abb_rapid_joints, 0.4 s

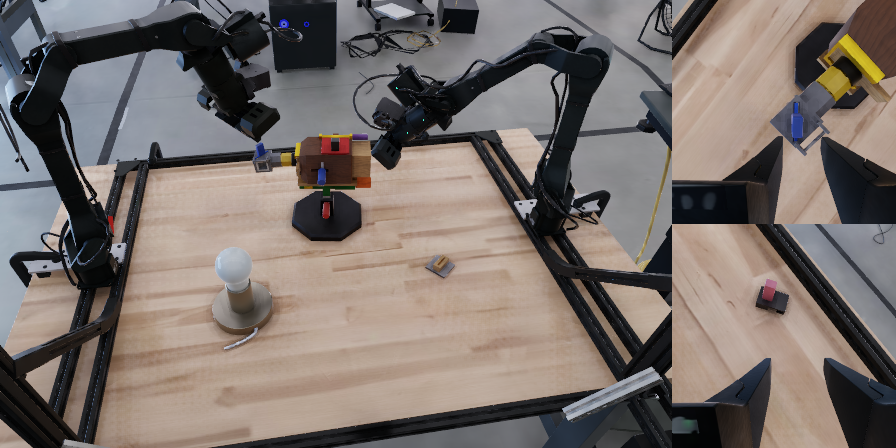R joints -37 94 49 -5 8 -9, 268 -156 85, 51 43 -75, 79 -58 21, 33. L joints 24 92 92 -70 -1 -13, 142 140 224, 16 -30 -94, -81 -58 5, 23. Camera -659 95 726, 72 -11 -69, -15 -99 0
T_ROB_R: MoveAbsJ [-36.6,93.9,49.2,-5.0,8.0,-8.8], vmax, fine, tool0;
T_ROB_R: g_MoveTo 32.7;
T_ROB_L: MoveAbsJ [23.6,91.6,91.7,-70.1,-1.4,-12.7], vmax, fine, tool0;
T_ROB_L: g_MoveTo 23.1;

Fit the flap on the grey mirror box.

T_ROB_R: MoveAbsJ [-35.8,98.9,52.1,-2.0,8.6,-0.9], vmax, fine, tool0;
T_ROB_R: g_MoveTo 31.5;
T_ROB_L: g_MoveTo 23.7;
